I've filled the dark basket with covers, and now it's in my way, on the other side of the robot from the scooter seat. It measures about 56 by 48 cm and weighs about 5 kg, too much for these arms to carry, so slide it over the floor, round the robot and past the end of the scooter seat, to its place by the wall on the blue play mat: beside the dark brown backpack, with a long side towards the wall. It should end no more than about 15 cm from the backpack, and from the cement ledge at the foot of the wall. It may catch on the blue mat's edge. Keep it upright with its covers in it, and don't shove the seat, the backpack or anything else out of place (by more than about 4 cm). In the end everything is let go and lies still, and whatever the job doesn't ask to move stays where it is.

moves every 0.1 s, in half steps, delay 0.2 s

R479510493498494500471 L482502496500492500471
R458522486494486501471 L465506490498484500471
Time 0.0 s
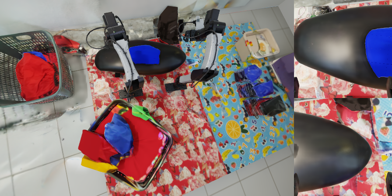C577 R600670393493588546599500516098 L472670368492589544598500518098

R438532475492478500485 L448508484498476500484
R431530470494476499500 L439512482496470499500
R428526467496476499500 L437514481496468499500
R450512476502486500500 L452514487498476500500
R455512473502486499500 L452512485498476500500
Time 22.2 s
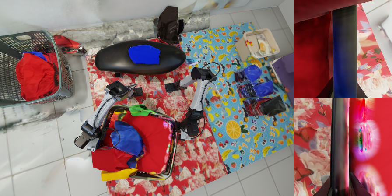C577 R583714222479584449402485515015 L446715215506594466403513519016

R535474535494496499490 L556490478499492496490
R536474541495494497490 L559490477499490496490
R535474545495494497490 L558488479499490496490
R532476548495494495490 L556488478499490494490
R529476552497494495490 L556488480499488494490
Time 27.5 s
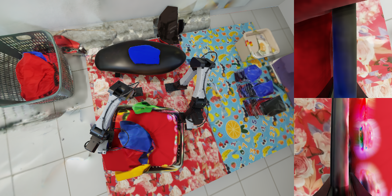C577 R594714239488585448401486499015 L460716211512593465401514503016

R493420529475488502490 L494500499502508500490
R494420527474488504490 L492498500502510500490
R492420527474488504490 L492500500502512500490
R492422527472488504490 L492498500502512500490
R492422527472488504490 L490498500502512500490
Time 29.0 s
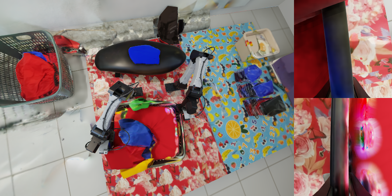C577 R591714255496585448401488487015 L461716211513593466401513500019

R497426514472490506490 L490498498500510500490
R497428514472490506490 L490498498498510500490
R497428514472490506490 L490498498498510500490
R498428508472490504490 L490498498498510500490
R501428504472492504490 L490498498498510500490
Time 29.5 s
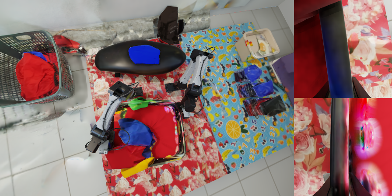C577 R590714258498585448402488485015 L461716211513593467401513500020

R502428499472492506490 L492498498498510500490
R503428497472492506490 L492498498498510500490
R503428497472494506490 L492498498500510500490
R503428497472492506490 L492498498500510500490
R503428497472494506490 L492498498498510500490
R503428497472492506490 L492498498500510500490
R503428497472494506490 L493498496500510500490
R503428497472492506490 L492498498500510500490
R503428497472492506490 L492498498500510500490
R503428497472494506490 L494498499500510498490
R503428497472494506490 L495498497500510498490
R500500500500500500490 L495498497500510498490
L495498497500510498490
L495498497499510498490
R498494500 L495498497499510498490
R498492500496500501527 L495498497500510498490
R498494500498500501527 L495498497500510498490
R500496500498500500521 L495498497499510498490
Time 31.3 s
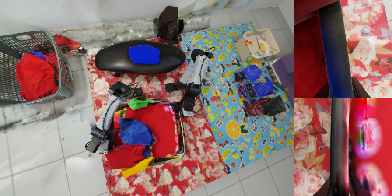C577 R589714260499585448402489484018 L461716211513593467401513500020

R500494500 L494498499500510498490
R500494500 L495498497500510498490
R500494500 L495498497500510498490
R501472506498500501528 L495498497500510498490
R500448510498500501528 L495498497499510498490
R497422520498502500514 L499494496499508498490
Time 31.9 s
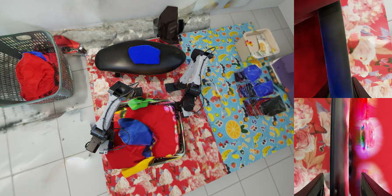C577 R589714260499586448402489484048 L461716211513593467401513500020

R496408528 L503490495497506497490
R495410538504504499500 L506486493497506497490
R504444538509502498500 L506486493497506497490
R486468542512516494500 L511480490495504497490
R462484549514530491500 L515472487493502496490
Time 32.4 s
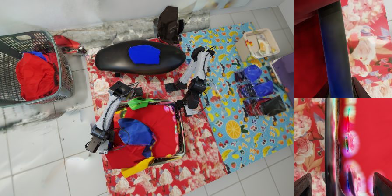C577 R587698260496582444402487488069 L461716211513593467401513500020

R443488550511544490500 L520466484491500496490
R440488546509548490500 L524460483489498495490
R444498547509550490500 L529454480487496495490
R444498547507550489500 L534448477485494494490
R444498548506552491500 L539442474484492496490
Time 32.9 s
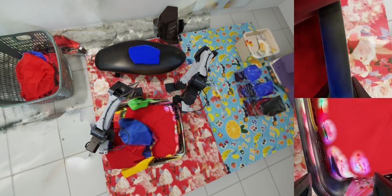C577 R578694267487585449401491511069 L461716211513593467401513500020

R443498550506554491500 L544434471482490496490
R444498555506554491500 L548428470481488495490
R444498557506554491500 L553422467479486495490
R447498562506554493500 L560418465477482495490
R451500562506554493500 L566414462477480493490
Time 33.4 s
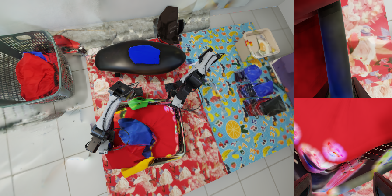C577 R567694275476586455409496541069 L461716211513593467401513500020

R454498567506554493500 L573414461477476493490
R455498570506554493500 L581414459477472493490
R458498574504554493500 L587416461475470492490
R462498575504554493500 L592420460475468492490
R465498578504554493500 L600422460476464490490
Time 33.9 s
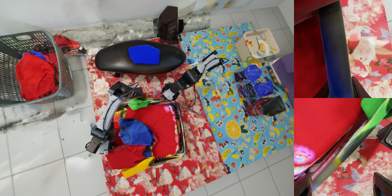C577 R555694287464587467432500573069 L461715210512593467401513499020

R469498581504552493500 L608422459476460490490
R472498586504552493500 L617422457476456488490
R486500562506536493500 L616426461476456488490
R487498563506536493500 L624428463476452486490
R496498542505524495500 L621432465479454485490
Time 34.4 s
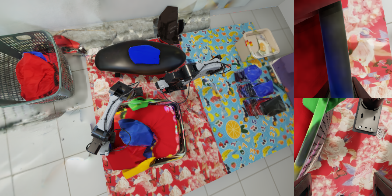C577 R547694302457588480462503593069 L462714209511594466401511498020

R494498562505532495500 L629432464479450485490
R498498545505522495500 L629434466479450483490
R502498533505516495500 L627436468479450483490
R500498543503522495500 L634440470480448481490
R502498537503518495500 L634440470480448481490
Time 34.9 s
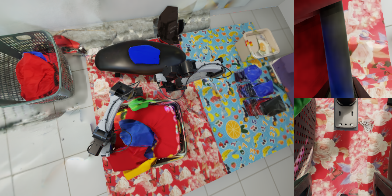C577 R545694311455588488479503598069 L463712208510594466400509496020

R501498531503514495500 L632442471480448481490
R506498512503504495500 L632442471480448481490
R507498506503502495500 L632444473480448479490
R507496504 L632444473480448479490
R507498504 L632444473480448479490
